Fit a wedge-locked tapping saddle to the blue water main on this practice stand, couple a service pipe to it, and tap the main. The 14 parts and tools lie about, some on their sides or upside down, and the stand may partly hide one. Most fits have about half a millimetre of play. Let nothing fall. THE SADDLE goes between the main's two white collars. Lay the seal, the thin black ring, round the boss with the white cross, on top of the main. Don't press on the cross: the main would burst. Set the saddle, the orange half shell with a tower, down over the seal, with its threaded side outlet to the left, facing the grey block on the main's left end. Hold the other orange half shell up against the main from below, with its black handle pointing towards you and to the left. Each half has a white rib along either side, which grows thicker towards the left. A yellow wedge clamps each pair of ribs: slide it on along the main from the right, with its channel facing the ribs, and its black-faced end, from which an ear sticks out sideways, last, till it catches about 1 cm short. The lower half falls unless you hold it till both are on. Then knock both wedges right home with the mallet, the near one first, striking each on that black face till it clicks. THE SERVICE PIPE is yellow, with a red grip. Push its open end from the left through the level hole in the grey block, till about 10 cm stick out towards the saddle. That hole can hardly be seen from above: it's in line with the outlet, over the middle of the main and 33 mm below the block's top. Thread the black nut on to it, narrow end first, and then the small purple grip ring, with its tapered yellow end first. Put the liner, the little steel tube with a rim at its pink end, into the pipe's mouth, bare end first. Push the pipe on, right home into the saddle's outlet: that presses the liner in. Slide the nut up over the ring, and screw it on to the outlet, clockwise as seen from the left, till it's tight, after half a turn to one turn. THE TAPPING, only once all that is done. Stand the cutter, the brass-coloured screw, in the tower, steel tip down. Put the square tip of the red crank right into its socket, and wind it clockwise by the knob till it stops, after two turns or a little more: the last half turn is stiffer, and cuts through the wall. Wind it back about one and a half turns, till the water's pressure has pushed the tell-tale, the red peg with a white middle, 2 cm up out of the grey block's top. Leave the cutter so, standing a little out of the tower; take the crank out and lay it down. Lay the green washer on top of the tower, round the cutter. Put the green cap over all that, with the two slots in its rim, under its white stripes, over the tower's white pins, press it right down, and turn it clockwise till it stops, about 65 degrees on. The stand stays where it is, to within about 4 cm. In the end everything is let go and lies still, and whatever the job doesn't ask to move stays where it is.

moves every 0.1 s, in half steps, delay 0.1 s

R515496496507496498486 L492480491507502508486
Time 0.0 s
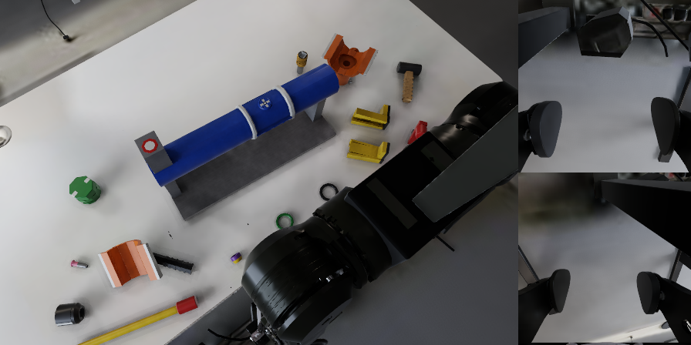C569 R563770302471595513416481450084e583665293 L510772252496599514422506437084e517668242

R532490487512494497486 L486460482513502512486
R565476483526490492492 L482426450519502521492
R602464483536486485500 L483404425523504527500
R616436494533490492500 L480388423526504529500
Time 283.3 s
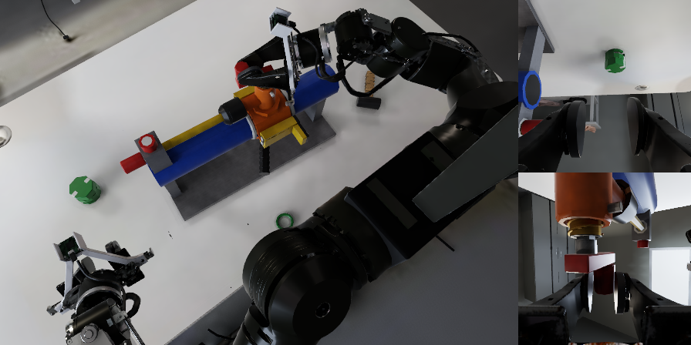C569 R491637349404527496504499400026e591638354 L433661275463571560414500448038e483633203

R532496474502506501490
R540496482502506501490
R547496490
R540494500
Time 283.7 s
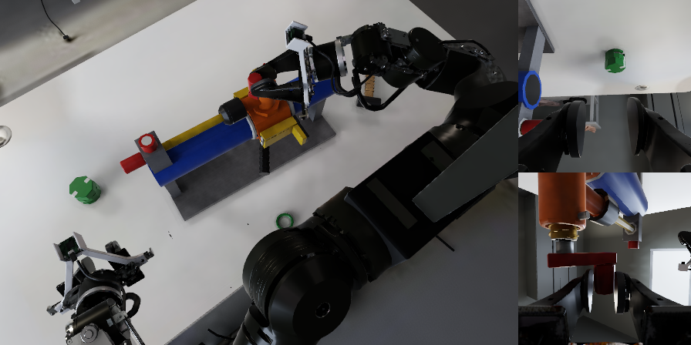C569 R498636344404526498502501400026e596637351 L433661275463571560414500448038e483633203

R532494501496504502490
R516496505
R506496505
R500496503
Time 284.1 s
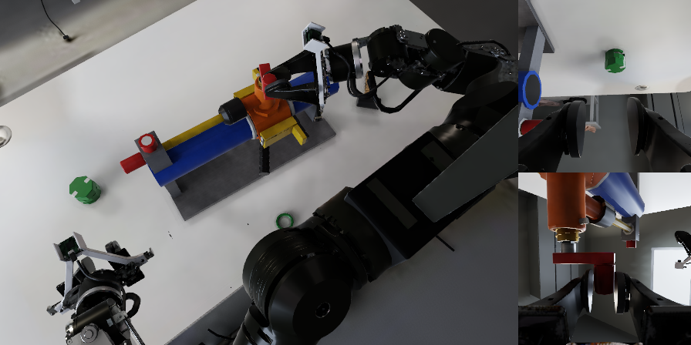C569 R502636344403526499501500400026e602636350 L433661275463571560414500448038e483633203

R500496503
R500496503
R499496502
R499496502
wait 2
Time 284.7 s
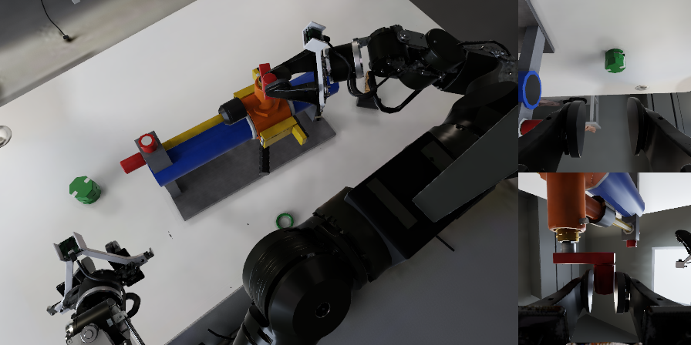C569 R502636344403526499501499400026e602636350 L433661275463571560414500448038e483633203

hold
R499496502
R499494502
R499494502
R499494502
R499494502502500501520
R499496502502500501520
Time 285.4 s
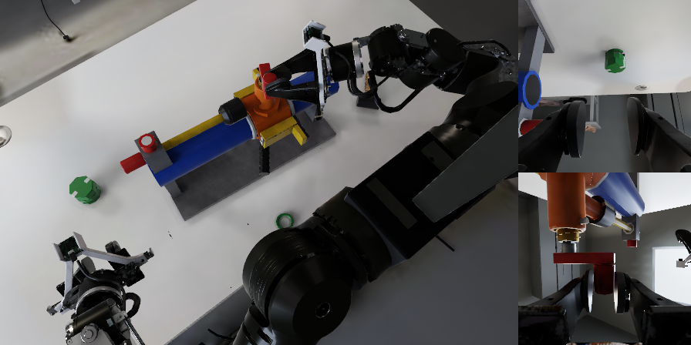C569 R502636343404527498502498400030e602636350 L433661275463571560414500448038e483633203

R498496509504502501513
R499498512
R498498509
R498500506
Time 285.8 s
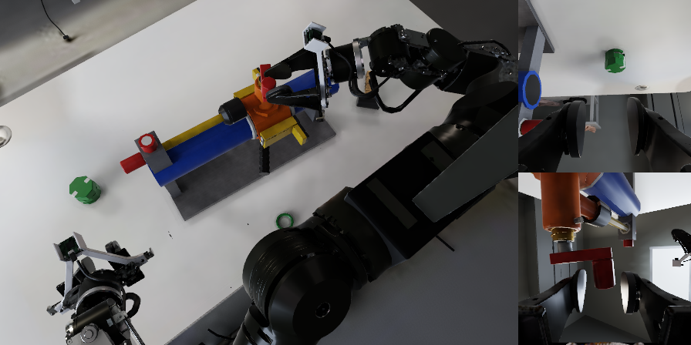C569 R502635343404526497502498400044e602636350 L433661275463571560414500448038e483633203

R499500504
hold
hold
R525498506501502498500 L521502518509504502500
R549496511502504497500 L541502535517508500500
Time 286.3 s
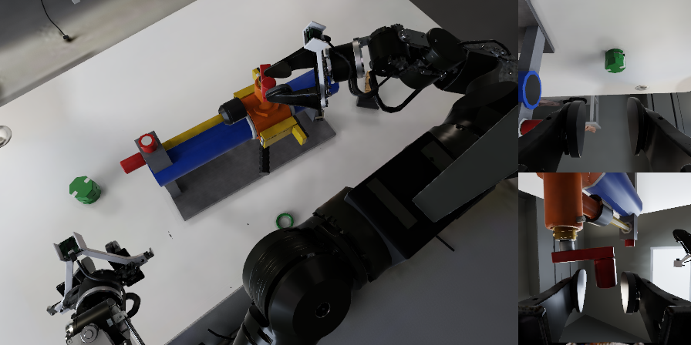C569 R502635343403526498501499400044e604634350 L433661275463570561414500448038e484634203

R574506545500514493500 L573502566533512502500
R587518574497522490500 L587496587546514509500
R582532605494536488500 L602492600553514509500
R572542618492542487500 L601488602556514509500
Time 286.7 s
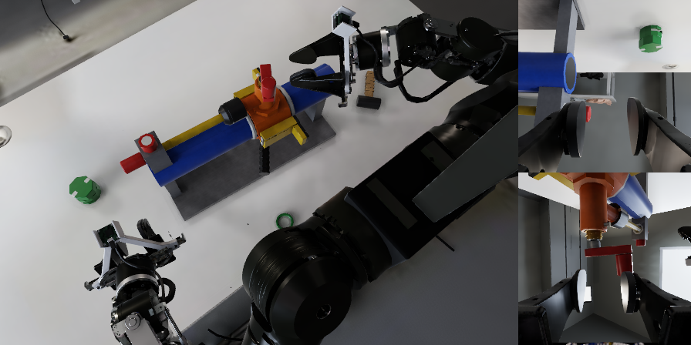C569 R515635353404528508491499400044e616625346 L446661288466553578410506456038e493642206

R567542619493546490500 L602484605557514510500
R568538617494548491500 L598486602554514510500
R571536617496550492500 L600482604554514510500
R572536618496550492500 L598484602553514509500
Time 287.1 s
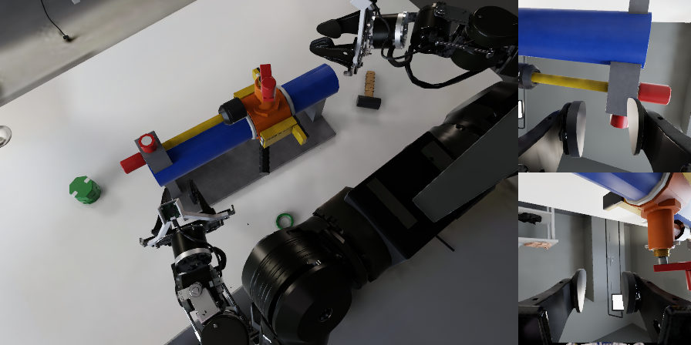C569 R529642380415534540456497410044e623617342 L468658310472512595405510471038e509657218

R572536615496550492500 L600482604552514511500
R571532617496550495500 L601482602550516512500
R570530611497548498500 L600474601550516512500
R568532610497548498500e478548503 L599470598549516514500
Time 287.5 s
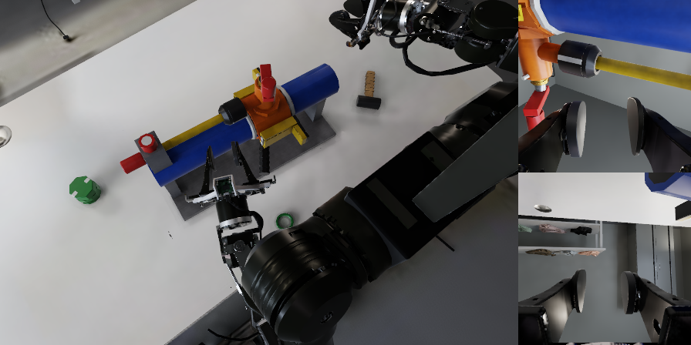C569 R545650404436539566428499431044e623618342 L488654329484476596401506485038e519665233

R558524593497542498500e474548505 L585464583545514513500e486524579
R548520580497538500500 L572462571539512511500e471520570
R534514558500528500500 L552466548529508511500
R528508543500520500500 L533472532523504509500
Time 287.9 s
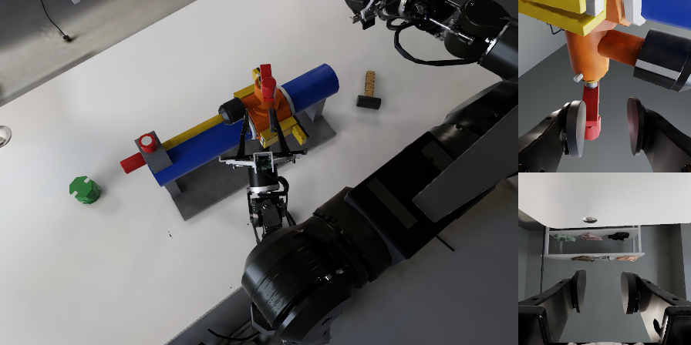C569 R557654420457541580412500453044e619624343 L502648343494451587400500493038e518669246

R511506518498508499500 L515482516514502505500e481504523
R502502507 L506494509e478504509
hold
hold
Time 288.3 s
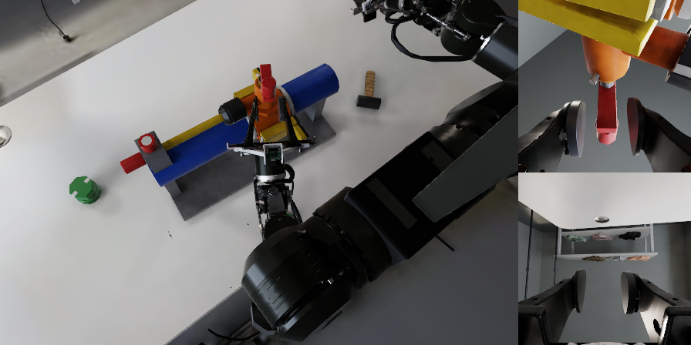C569 R558655423460542582410501456044e618626344 L505646345496445584400499494038e516670250

hold
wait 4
L499490512
L499478522500502503500
L497470535499502504500e465504531
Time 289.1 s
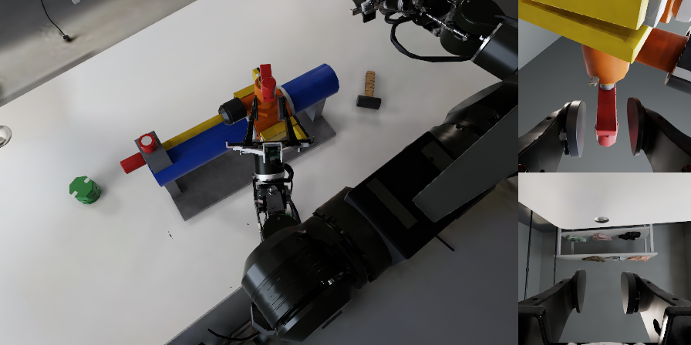C569 R558655423460542581410500456044e618626344 L504645347497447584400497494038e514670252

L498468543e460504538
L500472537499502504500
L500480530
L500490517
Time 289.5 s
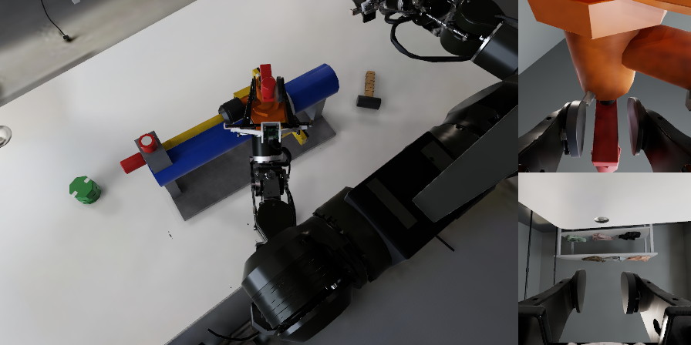C569 R558655423460542581410500456044e618626344 L504641353498447585400496495038e510670257

L501496508e471498506
L500500503498498499470e466498499
L500502500498500503470
L498500499499500502482
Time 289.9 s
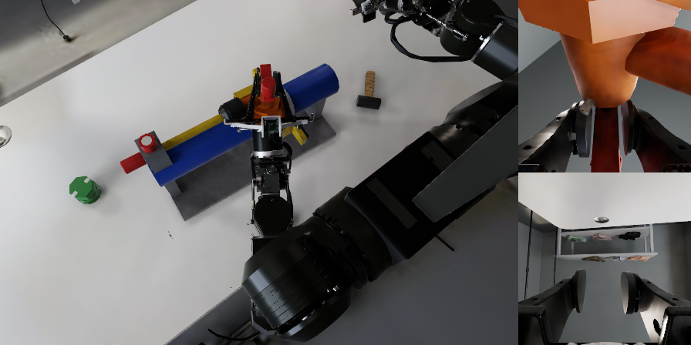C569 R558655423460542581410500456044e618626344 L504640355497447585400497494020e506670259

L500500500498500499489
L500502500498500499489
L500502500498500499489
L501486498500500500490
L502472497502502501490
L501456496506500502490
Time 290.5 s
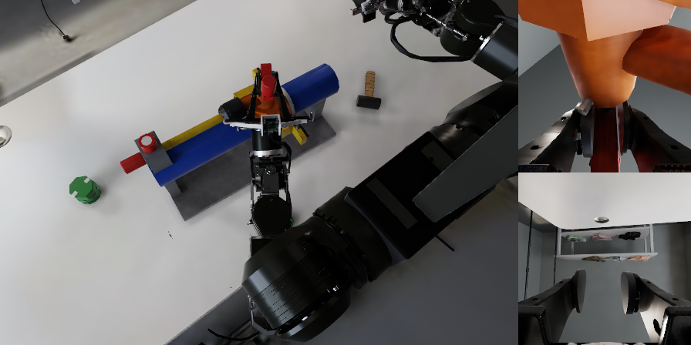C569 R558655423460542581410500456044e618626344 L503638355497448586400497494020e504670258

L498448496507500500490e474498508
L483454483497500510490e447494491
L468464469489504524490
L440508443476506539490
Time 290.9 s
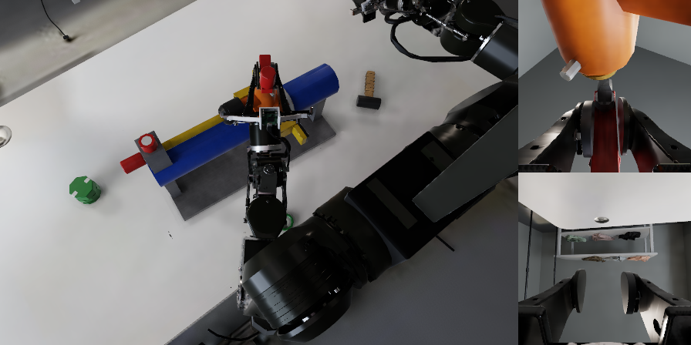C569 R558655423460542581410500456044e618626344 L501631352500451587401491495020e496668254

L422550430463508550490
L412572420454508556490
L419572415454508556490
L420568413454510556490
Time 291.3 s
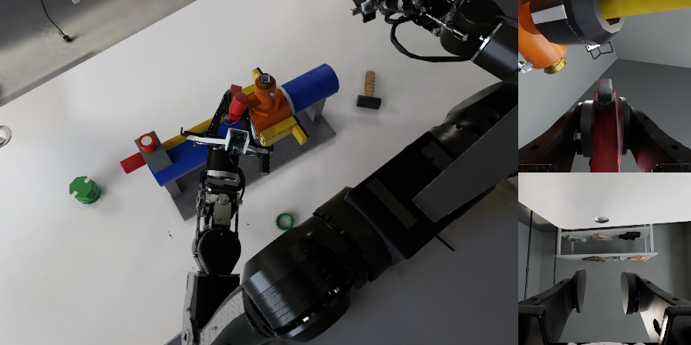C569 R558655423460542581410500456044e618626344 L486642338519480596410458509020e477657238

L417570414454512553490
L411568412455512551490
L405570413452510552490
L407566414453512550490
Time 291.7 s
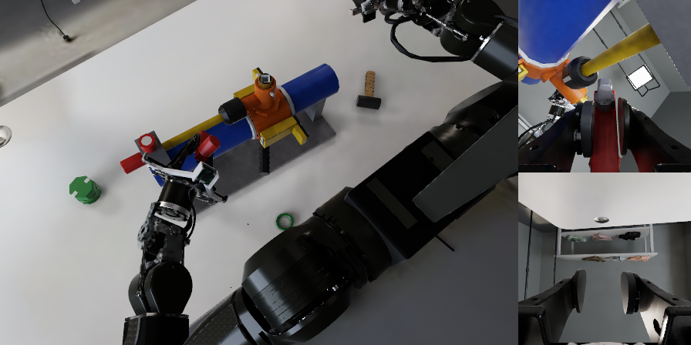C569 R558655423460542581410500456044e618626344 L470655322528518594431436533020e464637223

L409562415456512550490e474416471
L408560420457512548490e481432481
L411558422458512546490
L410558424457512548490
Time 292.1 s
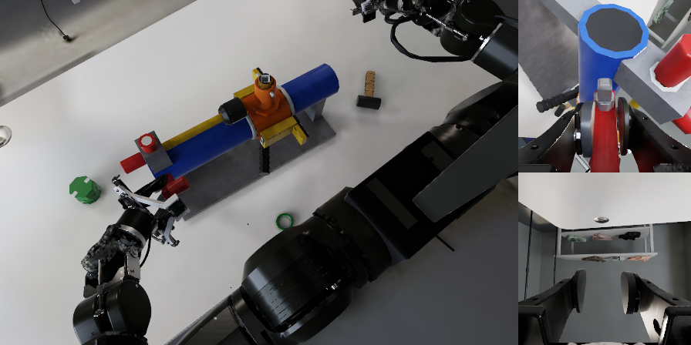C569 R558655423460542581410500456044e618626344 L453668306524554581458431559020e459623219

L409554428458512546490
L408554430458512546490
L408554430460512548490
L408556430460512548490
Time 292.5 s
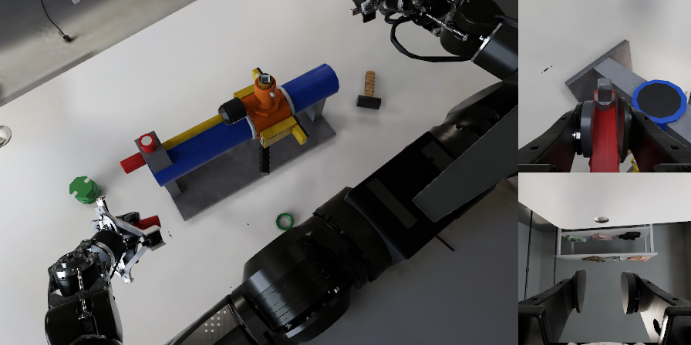C569 R558655423460542581410500456044e618626344 L438679292510579561484441579020e457619219

L408560430460512545490
L405560430458510544490
L405560433457510545490
L409554438458512544490
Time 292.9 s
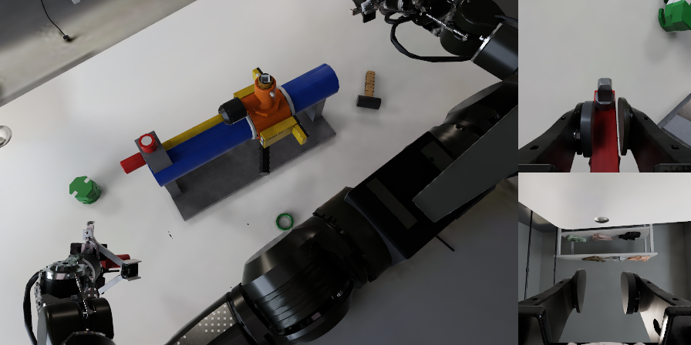C569 R558655423460542581410500456044e618626344 L418691276484593533509468594020e456621222

L416550443460512540490
L437554461472510531490
L459560478481508523490
L484560495490506510490e494528538
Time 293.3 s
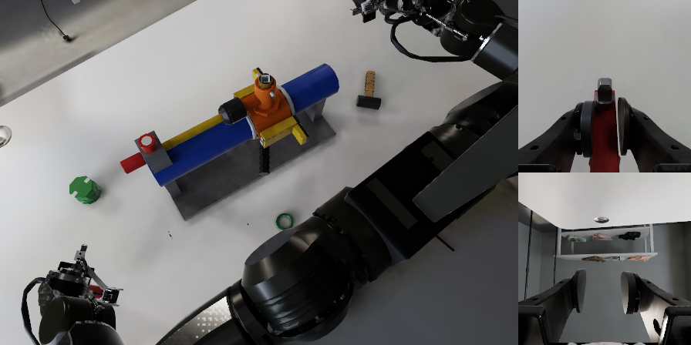C569 R558655423460542581410500456044e618626344 L401703263458590509521500598020e455628227

L496552505498502503490e492520534
L496532512
L495522514503500502490
L499514512
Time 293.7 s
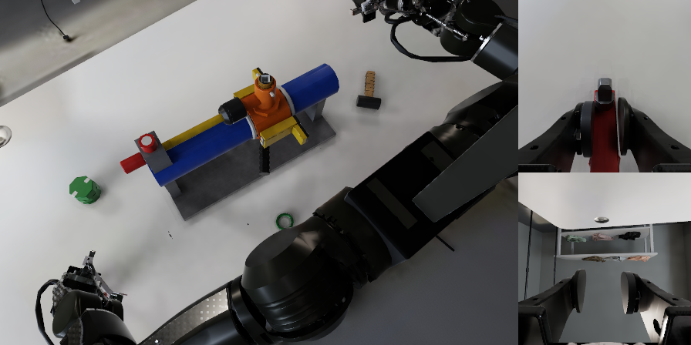C569 R558655423460542581410500456044e618626344 L400710263457590509522501597020e455632232

L501506508
L504506505
L504506505
L505506506
L505504506
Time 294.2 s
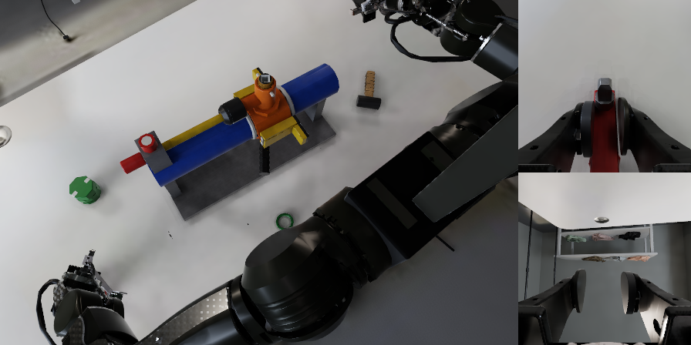C569 R558655423460542581410500456044e618626344 L400711263457590509522501598020e455633233

L506506505
L505504504
L505504504
L503502500
L499500494497500500490
L498500496499500502514
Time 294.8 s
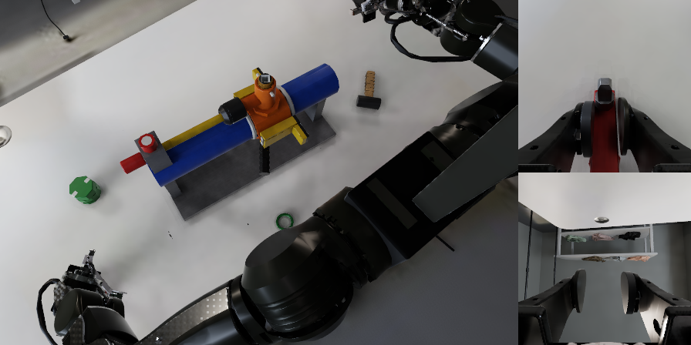C569 R558655423460542581410500456044e618626344 L400711264456589509522501598020e455633233

L500500497500500500514
L500500497500500500510e492486504
L495496494e490484503
L489488494
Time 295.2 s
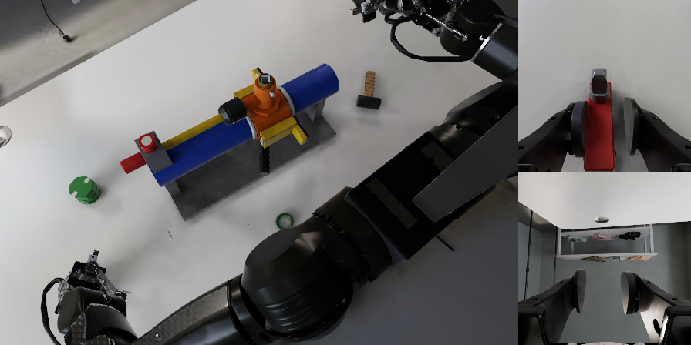C569 R558655423460542581410500456044e618626344 L402713264458590509523500597032e455633234

L486486492
L492492491
L496498495
hold
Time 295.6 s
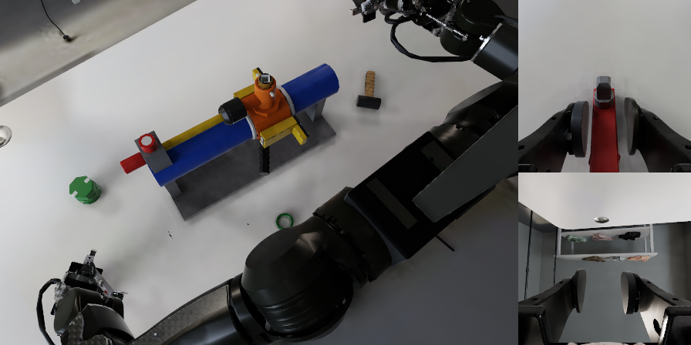C569 R558655423460542581410500456044e618626344 L400711263457590509523501597032e454632234

hold
hold
hold
hold
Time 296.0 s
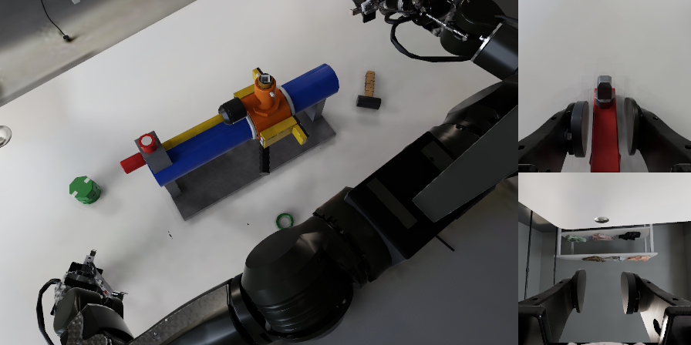C569 R558655423460542581410500456044e618626344 L400711263456590509522501597032e454631233

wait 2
R503516485498492496518 L512478501
R505534466496486495518 L523456502500504500500
R507562436493472490510 L521430508512492497500
R506582410489458484500 L514414511525476493500
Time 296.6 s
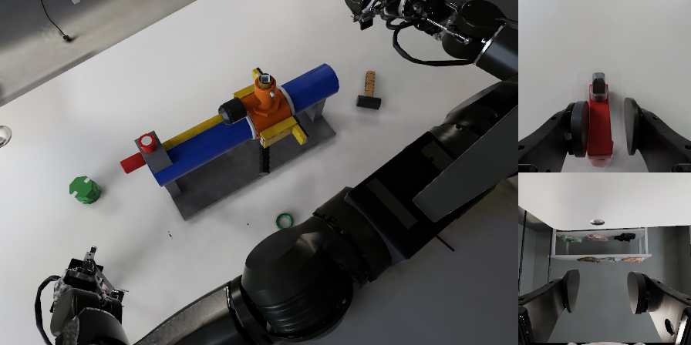C569 R557659417452543576416502446061e620624342 L403704265458590512520497598032e454626229

R507590396489452484500 L502420521534464491500
R504590386489448484500 L498438526538458486500
R499586380489448487500 L501452533541456481500
R495578379491450488500 L504458538543458479500
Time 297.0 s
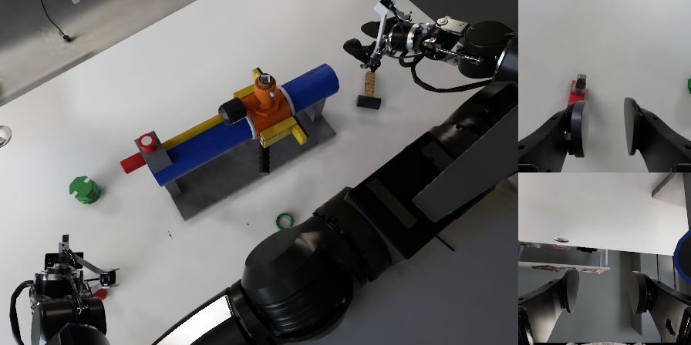C569 R555673399434550556437505422062e625621338 L403691270460589523494472596032e454619224

R484570377492450491500 L505462536543458479500
R477564373492450494500 L508466536541458478500
R465554375494452495500 L511470536539458477500
R456550371492452497500 L509472539541458478500
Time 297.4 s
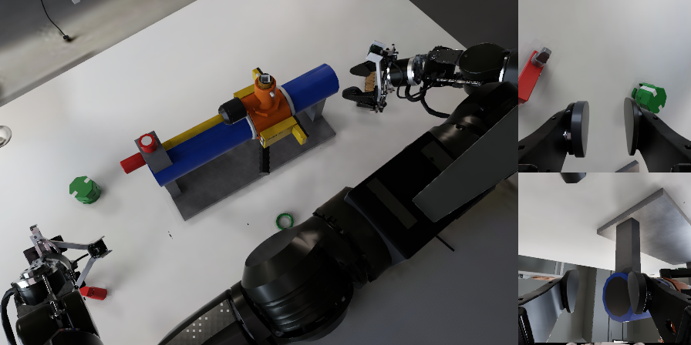C569 R551687373422557525473505404062e626623336 L403681279464583541455445571032e455618222

R447540374493452500500 L509472539542460476500
R443536378496454499500 L509472542544460478500e500492497
R438530382497456500500 L508470543544460478500e500492497
R433528381497456500500 L508466543542460476500
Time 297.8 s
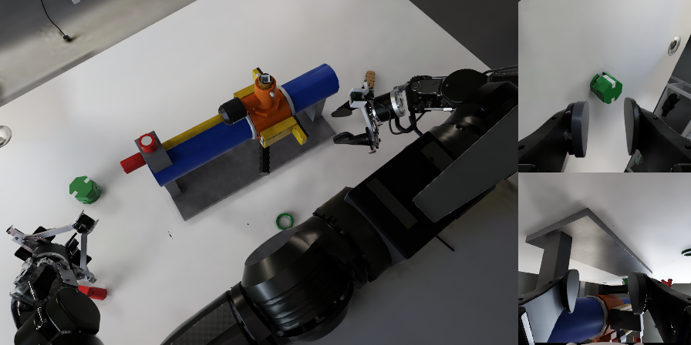C569 R542695351420560500502503400062e623630334 L404677286462576553431439539032e455618222

R432526380497456500500 L504456548544460478500
R432524380496456502500 L508460546544460478500
R434524384496456499500 L512468544543460475500
R437524386497456498500 L516472546543462472500
